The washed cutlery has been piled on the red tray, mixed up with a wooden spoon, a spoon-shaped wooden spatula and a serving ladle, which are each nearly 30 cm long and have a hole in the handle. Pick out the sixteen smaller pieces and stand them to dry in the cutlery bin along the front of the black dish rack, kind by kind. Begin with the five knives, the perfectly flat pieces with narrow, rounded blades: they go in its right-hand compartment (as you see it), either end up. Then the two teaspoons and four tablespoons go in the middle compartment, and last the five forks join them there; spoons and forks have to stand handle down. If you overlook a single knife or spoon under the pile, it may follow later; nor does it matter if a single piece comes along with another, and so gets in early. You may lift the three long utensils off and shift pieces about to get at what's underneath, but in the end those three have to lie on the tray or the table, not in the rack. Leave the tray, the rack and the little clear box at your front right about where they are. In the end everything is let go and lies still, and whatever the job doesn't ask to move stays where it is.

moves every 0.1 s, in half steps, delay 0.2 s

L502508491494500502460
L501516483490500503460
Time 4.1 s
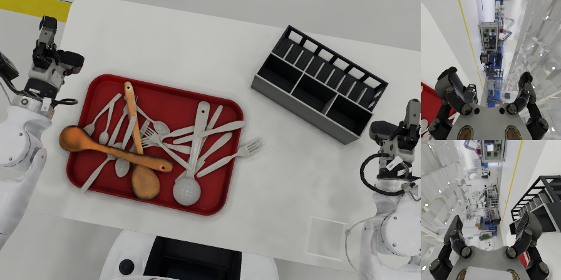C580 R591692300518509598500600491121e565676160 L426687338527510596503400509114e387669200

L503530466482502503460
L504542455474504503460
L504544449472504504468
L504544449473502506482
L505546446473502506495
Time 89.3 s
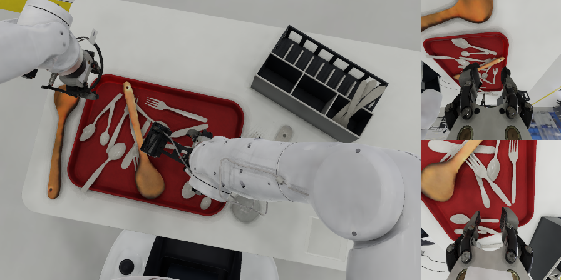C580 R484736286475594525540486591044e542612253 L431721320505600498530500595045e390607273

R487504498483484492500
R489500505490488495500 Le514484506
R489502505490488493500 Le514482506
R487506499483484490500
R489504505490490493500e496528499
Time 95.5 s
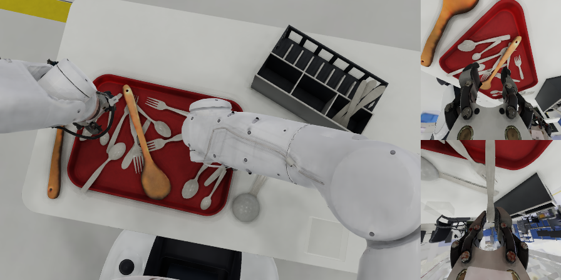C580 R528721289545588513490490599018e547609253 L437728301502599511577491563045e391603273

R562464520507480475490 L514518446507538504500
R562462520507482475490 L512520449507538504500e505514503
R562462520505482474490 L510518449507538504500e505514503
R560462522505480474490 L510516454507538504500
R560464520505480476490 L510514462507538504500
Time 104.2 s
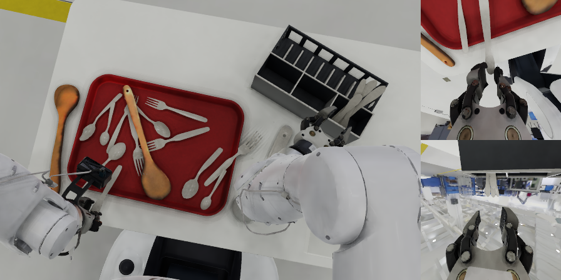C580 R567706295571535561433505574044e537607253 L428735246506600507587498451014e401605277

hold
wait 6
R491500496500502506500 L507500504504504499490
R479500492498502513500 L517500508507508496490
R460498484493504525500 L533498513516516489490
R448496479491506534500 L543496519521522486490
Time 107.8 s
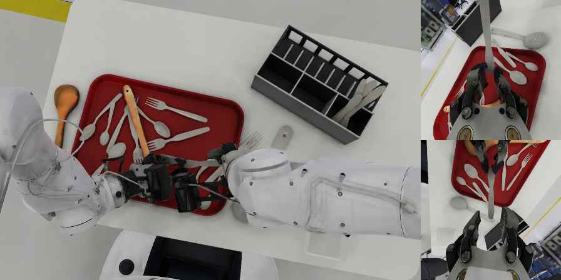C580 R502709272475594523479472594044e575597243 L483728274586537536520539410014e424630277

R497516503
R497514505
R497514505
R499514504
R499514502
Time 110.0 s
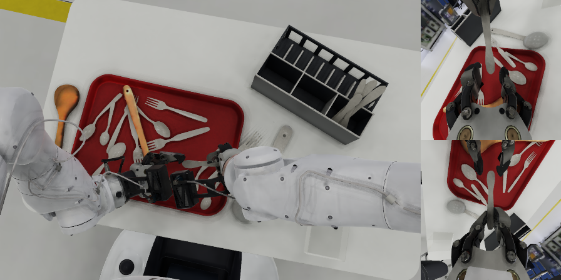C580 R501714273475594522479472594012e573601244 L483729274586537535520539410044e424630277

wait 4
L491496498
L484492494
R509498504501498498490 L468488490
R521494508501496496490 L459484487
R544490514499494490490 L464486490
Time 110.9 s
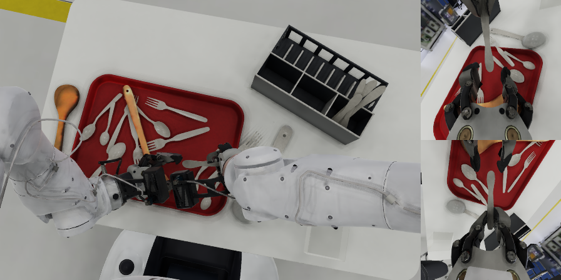C580 R501714274475594523478472593012e574600244 L480727272586537535520539410044e422629277

R559486523501494487490 L473488493
R565484531502494485490 L477496507497496503500
R567484529502492485490 L476504517493490504500e469490501
R567484529502492485490 L464510535487480506500e458486500
R568484528502494485490 L455510546483474505500
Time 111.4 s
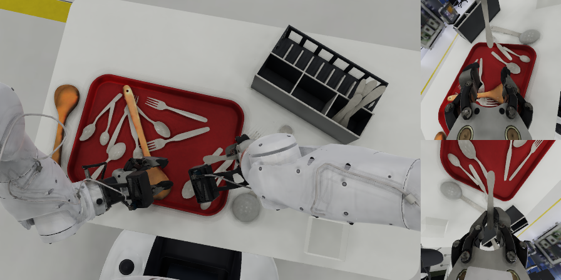C580 R515711278484596521468475591012e576594241 L473726272584540536522537410044e417626277

R567484529502494485490 L450512552481472507500
R566484527500492485490e516486485 L448512552481472507500
R568484528500492485490e518490484 L447512553481470507500
R567484529500494485490 L447512553481470507500
R566482527502494485490 L448510550481472507500
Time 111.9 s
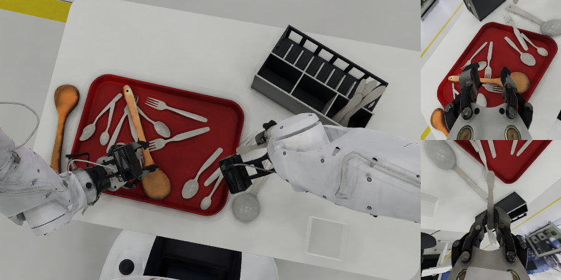C580 R532707284496598520458480588012e579589238 L461730283571552547542523412044e409621278

R566482527502492485490 L448510552481472507500
R568484526500492485490 L447512553481472507500
R568484528500494485490 L447512553481472507500
R568484526502494485490 L454508549481470507500
R568484526502492485490 L460506543481470507500e476472495
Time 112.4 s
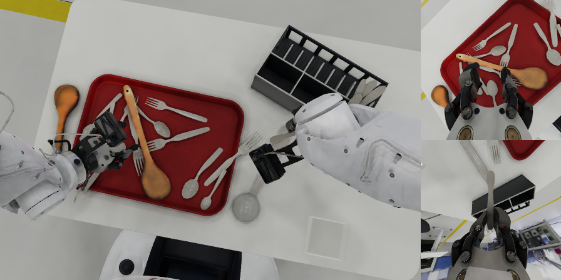C580 R548703291508598521449486585012e580585235 L447734294554566552562510422044e404614277

R567484524500492485490 L472504533481472507500e478474496
R568484526500494485490 L477502528481472507500
R568484526500494485490 L484500523481472506500
R567484524499492484490 L484500523481472506500
R567484524501492483490 L485500521481472506500
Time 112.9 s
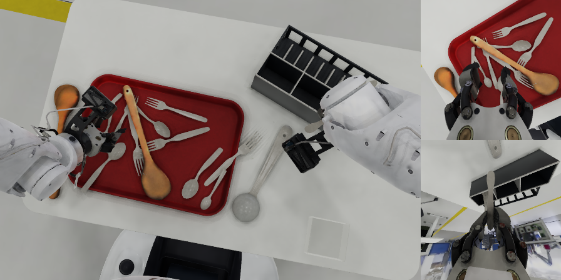C580 R566698298520595522440494580012e581583234 L438736302533580550581503442044e400608277

R567484524502492485490 L487498520483472507500
R565490523500492485490e479484506 L491498519483472507500
R564492521500494485490e474486512 L492498517481472506500
R546512514501496487490 L493498519483472505500
R529534506500498492490 L491498519483472507500
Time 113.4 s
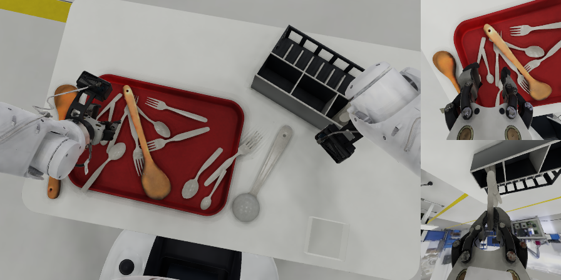C580 R580696303530592525434501575012e579582234 L435737304517590541592500462044e400605277

R506560492 L494498516487480506500
R499570488 L498496515492488502500
R491572484 L498498509496494501500e493502498
R490570486 L500498506
R491558490
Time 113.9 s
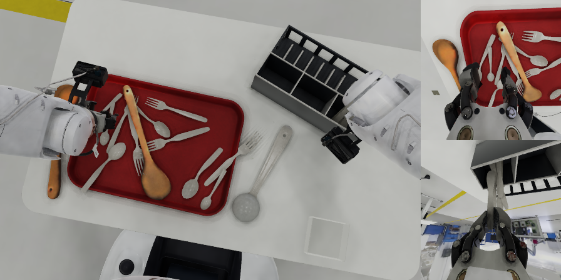C580 R583708303533591525433504575012e577588239 L433737306508594533597500476044e401603277

R493548490
R494532493
R494524495
R498512501501500502534
R500504500501500502534
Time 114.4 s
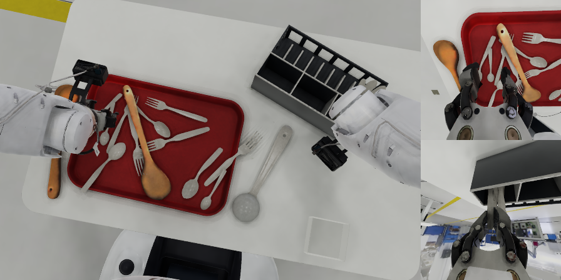C580 R582718301533591525433504574012e577595241 L433737306508594533597500477044e400604277

R502500499500500500527
R500502500500500500509
hold
hold
hold
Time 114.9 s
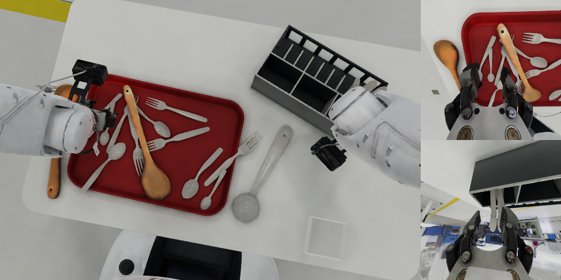C580 R582719301533591525433503574044e577595241 L433737306508594533597500477044e400604277

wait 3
R499492498
R497486497
R491464492
R488448489
R491460496
R491466498
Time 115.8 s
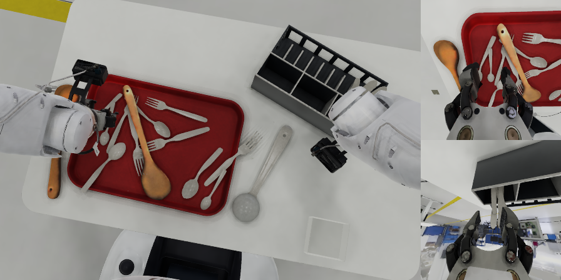C580 R580712299533591525433504574044e577592240 L433737306508594533597500477044e400604277

R492466494
R491462496
R493468498
R495476497
R495484497
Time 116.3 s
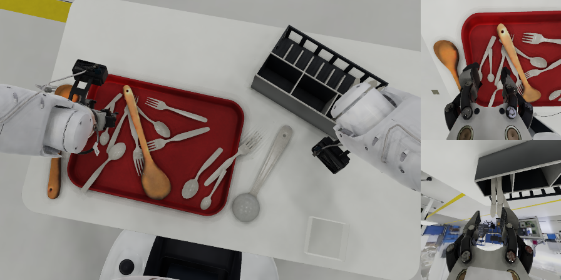C580 R579705299533591525433504574044e577586238 L433737306508594533597500477044e400604277

R495486497e489482499
R495484497e487480499
R497482497
R497484497
R497488497
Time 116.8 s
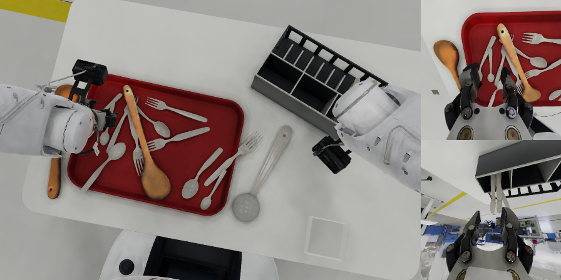C580 R578701298533591526433503574044e576582236 L433737306508594533597500477044e400604277

R499494496
R499498496
hold
hold
hold
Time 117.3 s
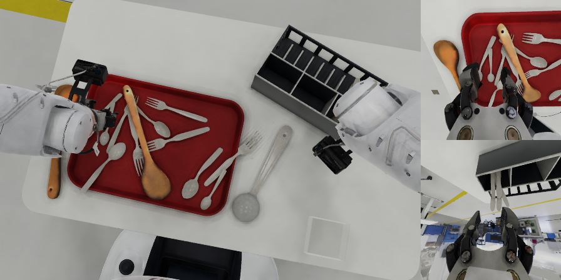C580 R578700298533591525433503574044e576581236 L433737306508594533597500477044e400604277

L500510500500500500472
L500518500500498500472
L502536499500500500482
L504548501
L501550498
L501544498
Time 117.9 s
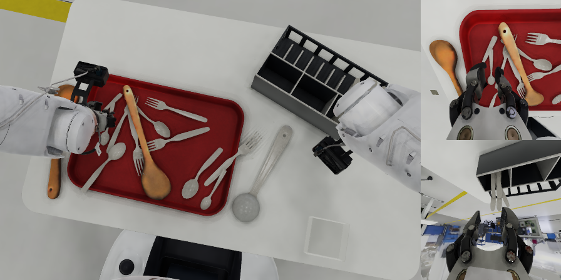C580 R578700298533591525433503574044e576580236 L433743307507594533597500477017e401608277

L504530499
L504520499
L504512501
L504508499
L504504499500500500483
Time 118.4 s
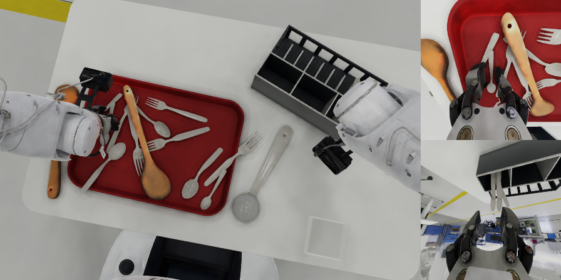C580 R578700298533591525433503574044e576580236 L433751307507594533597501477017e404615278

L504502499500500500483
L502500499500500500493
L502500499500500500494
L502500499500500500494
hold
L502492499
L500482500
L499456502e474466495
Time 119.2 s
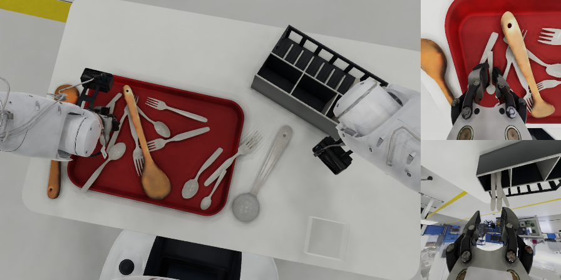C580 R578700298533591525433503574044e576580236 L433750306507594533597500477007e403613277

L497436503e464450492
L503438503
L505450503
L500474500
L499490502
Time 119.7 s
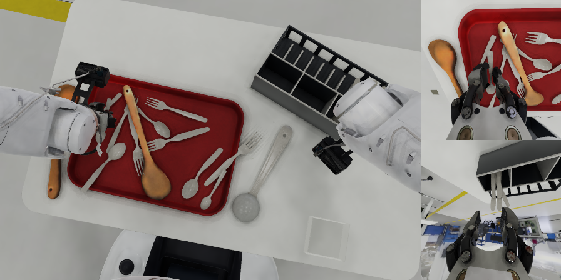C580 R578700298533591525433503574044e576580236 L433739306507594533597500477007e399607277

hold
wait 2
R487498499502504506506 L508494500494496495494
R477498498501508510506 L518492499489494491494
R454494501504512520500 L538484504483488484494
R440492503508516527500 L549478505478484481494
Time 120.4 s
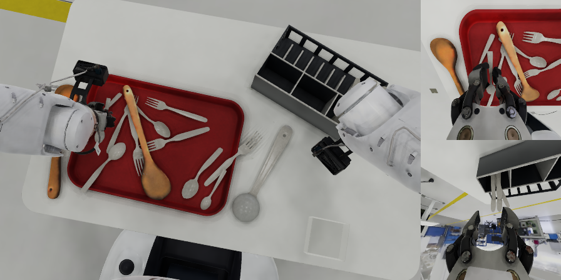C580 R574700297528593524437499577049e577580235 L436737305511596527598495481007e398604276

R434492502508518529500 L559474508475482478494
R433492498506520529500 L559476508473482479494
R431492499507520531500 L557476509475482478494
R431492499507520531500 L556478505475482478494e493516498
R433492498506518529500 L557478502472482477494
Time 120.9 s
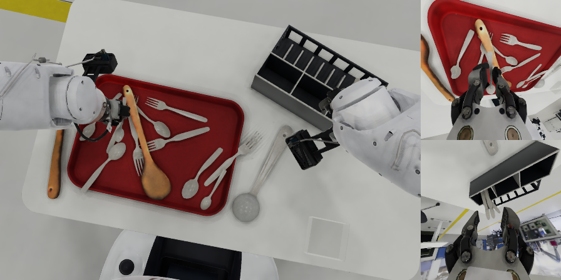C580 R560698296510596526452482586050e581581232 L449732305524597508597476498007e398604276

R432494497506518529500 L557478502472482477494
R432496497506520529500 L556480505473482479494
R432496497507520531500 L557480502473482479494
R432494495507520531500e528530490 L557480502473482479494
R434496494504520530500 L556480500473482479494
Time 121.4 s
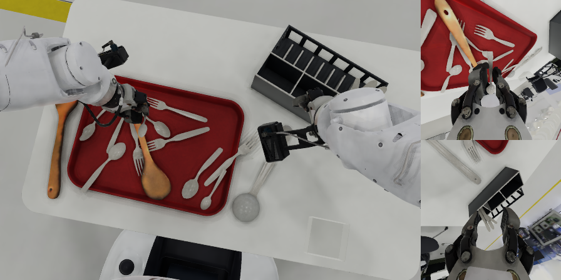C580 R541696296487593533479465591050e586585230 L464726305545588488588458524007e399610276

R430496495504518530500 L558480500473482479494
R432494495506518529500 L556480500471482477494
R431494493507520531500 L556480500471484477494e512546499
R431496493505520532500 L554482501473482479494
R431498493504518530500 L558480500472482477494
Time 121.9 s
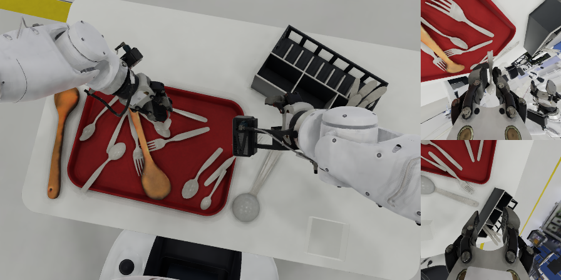C580 R526694296471586542503457590050e590591229 L477720304562574476575452546007e402617277

R431496493504518530500 L558480498471482479494
R431496491505518532500e509552504 L558482500471482479494
R431496491505520532500e508556506 L558482500471482479494
R438500493504516528500 L556482499471482479494
R443504496502512522500 L554480499473484479494
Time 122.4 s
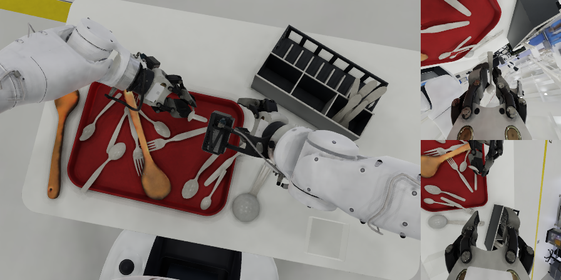C580 R509693295457573553532457585050e592600230 L492714304580553471556455569007e407627276

R458514506499508513500 L541486499479488483494
R468520511500502506500 L531492499484490488494
R481520520 L515498500492494494494
R487520518 L506500498
R491512513
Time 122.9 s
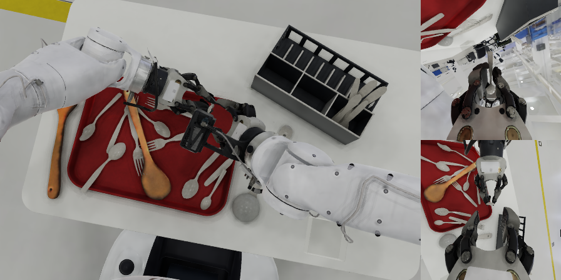C580 R500696296453568556541460582050e590608234 L501711304588538472543461581007e411634274

R493510510
R491510511
R493508510
R492508509
R493508510
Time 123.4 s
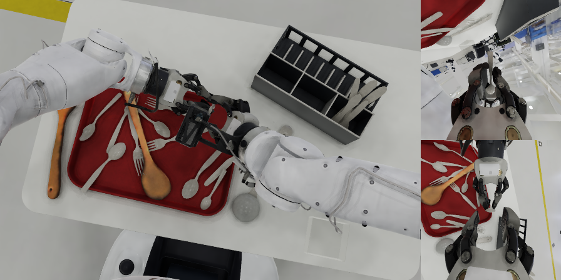C580 R498699299453568556541460582050e587610236 L501711304588538472543461582007e411634274

R492510509
R492508509
R492506509
R496504507500502500460
R499502502500502500460
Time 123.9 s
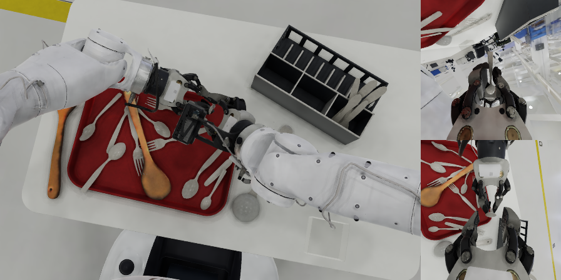C580 R496701301453568556541460582044e585612238 L501711304588537472542461582007e411634274

R498500501500500500462
R499500502500500500477
R499500502500500500477
R499500502500500500477
hold
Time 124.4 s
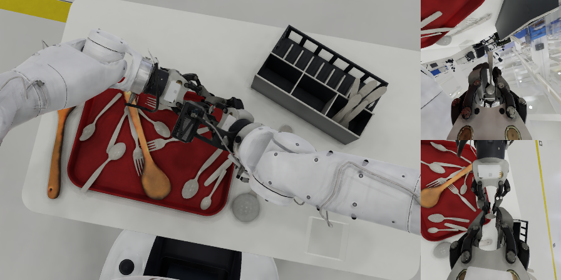C580 R496701301453568556541460582023e585612238 L501711304588538472542461582007e411634274

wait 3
L502500499500502500539
L502500499500502500539
L500502500501500502530
L494502502501498502510
L497500503
L499498504
hold
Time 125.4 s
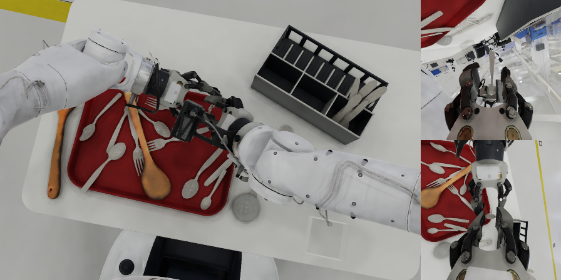C580 R496701301453568557541460582023e584612238 L501711304588538472543461582044e411634274

hold
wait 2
L492496502
L483492505
R513500502498506501490 L468488511
R523500506495512504490 L456484515
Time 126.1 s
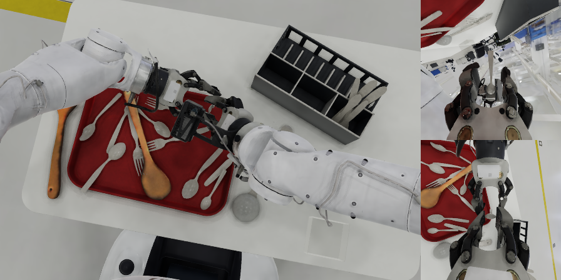C580 R496701301453568557541460582023e585612238 L500710304588537472542461582044e410633274

R544498514489522505490 L462488513
R558496521487530506490 L471490508
R566494527487532506490 L485498498506504500500
R566496527486534508490 L488504495513508501500
R568496528486534508490 L490508488523512500500
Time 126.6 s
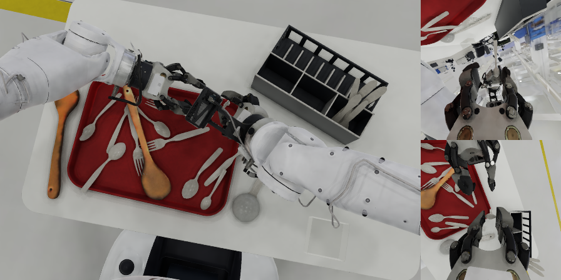C580 R507701304461572558558470575023e589613234 L492707307588538472543459581044e406631274

R570496528485534506490 L490510486532516501500
R570496528485534506490 L489510482534518501500
R568496528485534506490 L489510482534518501500e479490498
R568496528485534506490 L487512483534518501500e478490496
R568496528488534508490e514514483 L489508484533518499500
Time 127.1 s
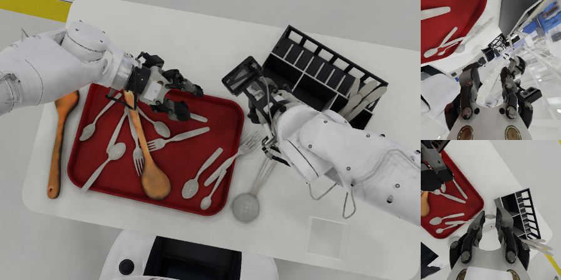C580 R524701310474578557580484558023e593613230 L490710303584547471554441560044e403627275

R568496526488534508490e513516486 L489508482533522499500
R569498524484534509490 L487510483532522501500
R568496526485534506490 L487512485532522501500
R570494528485536506490 L487510485532522501500
R568496526485534506490 L487510483532522501500
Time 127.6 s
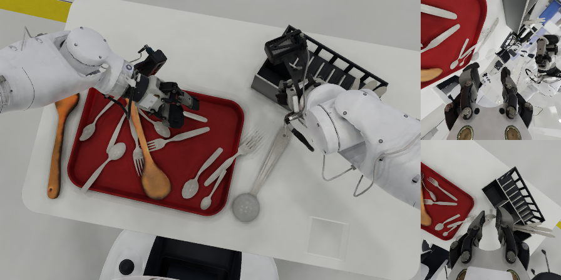C580 R542701316486584552595496532023e595615228 L487713299579555471562427528044e400624275

R568496528485534506490 L489510482531524499500
R565498525485534506490 L489510482529526500500
R563498525488532508490 L487512483530524502500e489492497
R547514518491524505490 L487510485529524500500e486492496
R534530509493518504490 L491508484529526498500
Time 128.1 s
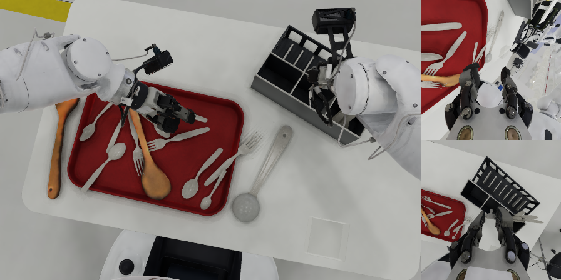C580 R558701322494590543600505503023e594616229 L484716295572564472565424492044e398620275

R510552493494508502490 L489510484529528500500
R501564489 L487510483528528502500
R492570486e492546500 L487510483525528501500
R494568485e493546498 L489510482525528501500
R493556490 L489512482527528501500
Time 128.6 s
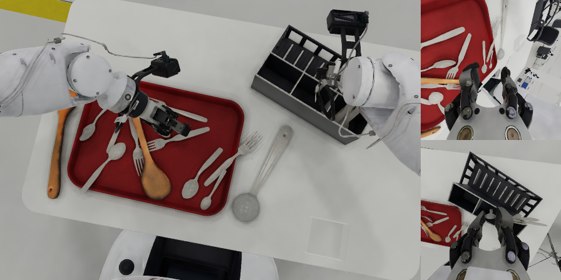C580 R562713322497591541600505496023e592621230 L481719291565571472558430458044e397617275

R495546491 L491510482525530501500
R496530495 L489510482523530502500
R497520497 L491510482525530501500e495496497
R498508501500500500523 L490510480523532502500e493498498
R500502500500500500523 L491510482521530500500
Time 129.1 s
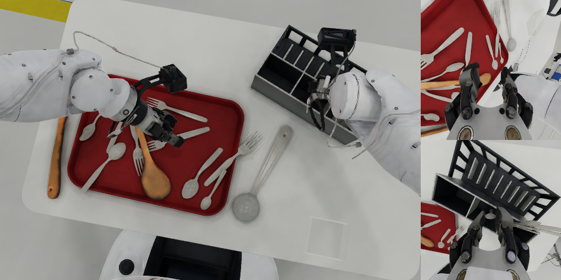C580 R561723320496592540600506495024e591628230 L478722287556579474541446426044e397614276

R501500502500500500519 L491510484521532500500
L489510482521532500500
R501492498 L491510482521534500500
R498484494 L490510480521534502500
R501464489 L491510482521534502500
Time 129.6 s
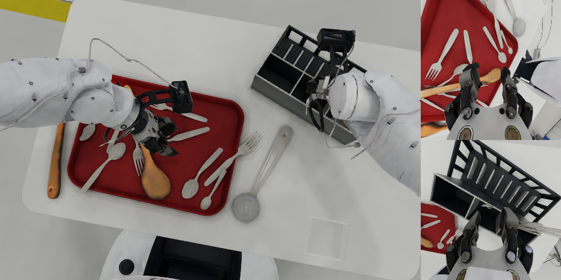C580 R561723319496592540600506495044e591627229 L475725284549584475520461410044e398613276

R501446487 L491510482519534501500
R502430487 L489512482517534501500
R501424487 L491510482516534504500
R500446494 L495506489511520501500
R499462498 L495506489511522501500e500504500
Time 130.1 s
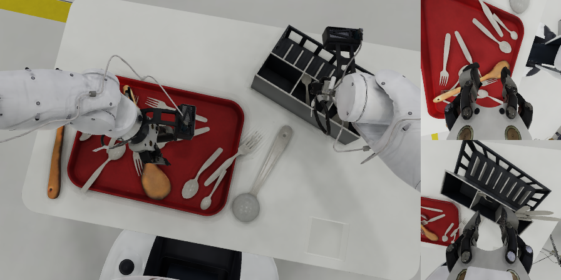C580 R562710315497592540600506495044e596622226 L473728279539589476490479403044e399611277

R500468494 L488510487515532502500
R501474498 L490512480515536502500
R500488500 L490512480513536502500
L491510482514536504500
L489510482514536504500
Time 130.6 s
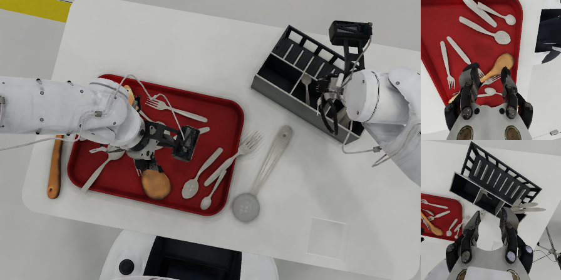C580 R562705314496592540600506495044e598619224 L470730277532592478466490407044e401610277

L491510482513538502500
L489512482511538503500
L489512482511538503500
L488510481509538504500e511504503
L488510481509538504500e511506503
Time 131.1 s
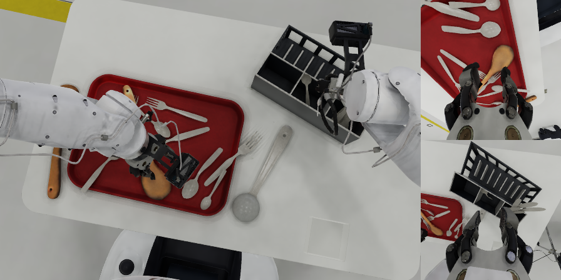C580 R562704314496592540600506495044e598619224 L468733273522595480437499423044e406609278

L493512481509538504500
L492512479507538504500
L491510482506534505500
L492506488505524503500
L493506490503522503500
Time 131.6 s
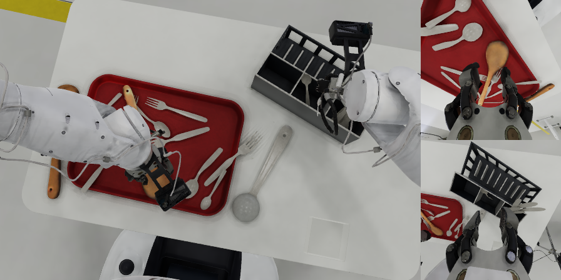C580 R562704314496592540600506495044e598619224 L465735269513598482415501447044e410609279

L493508490503524503500
L493508491505524503500
L494506493505522503500
L493504491503518503500
L496502495501510502500
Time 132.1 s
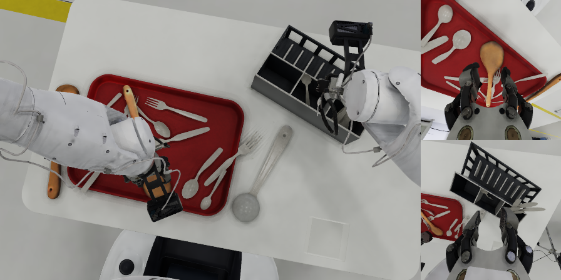C580 R562704314496592540600506495044e598619224 L463737267507598484406501465044e414609280

hold
hold
hold
hold
L501512502500502500540
L501522502500500500540
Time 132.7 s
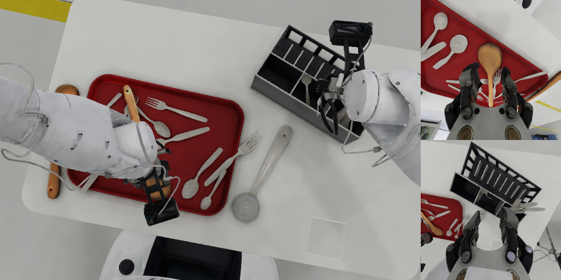C580 R562704314496592540600506495044e598619224 L463737266505598483405500469044e416610280

L499540498500500500528
L499552498500500500509
L497552497
L497546497
L499532496
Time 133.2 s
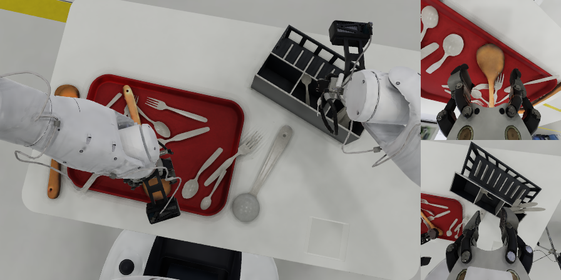C580 R562704314496592540600506495044e598619224 L463746266505599484405500470084e418615280

L501524496
L501514498
L499510498
L499504498500500500460
L499502498500500500460
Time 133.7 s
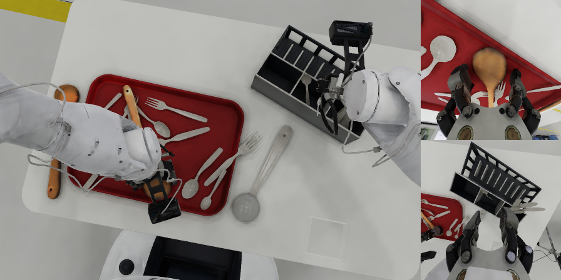C580 R562704314496592540600506495044e598619224 L463751266506599484405500470079e420620279

L495502497498500501460
L493502498500500500460
L495500497501500502460
L495500497501500502460
L495492497
